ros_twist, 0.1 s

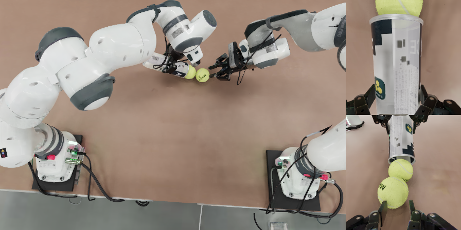R 412 -141 46, -3 77 -64, 100 5 0, 39. L 406 92 97, -3 48 -88, -100 -7 0, 75. Camera -160 24 1071, 31 1 -95, 7 -100 1

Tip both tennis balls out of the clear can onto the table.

right_twist: {linear: {x: 0.000, y: 0.000, z: 0.000}, angular: {x: 0.00, y: 0.00, z: 0.00}}
right_gripper: {position: 0.040}
left_twist: {linear: {x: -0.002, y: 0.029, z: 0.005}, angular: {x: 0.04, y: 0.01, z: 0.00}}
left_gripper: {position: 0.034}
